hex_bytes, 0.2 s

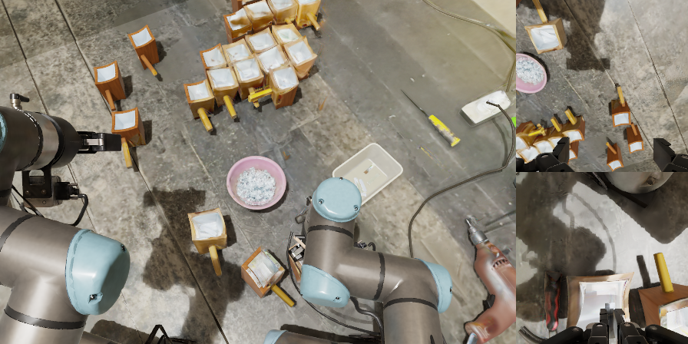R 142 870 237, 0 100 0, -85 0 -53, 9. L -286 581 345, -1 87 50, -100 0 -2, 88. Camera 1024, 2 89 45, 100 -2 0

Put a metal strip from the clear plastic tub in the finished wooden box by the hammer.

8177FB8347FF8077E5FF0800800800800800800000
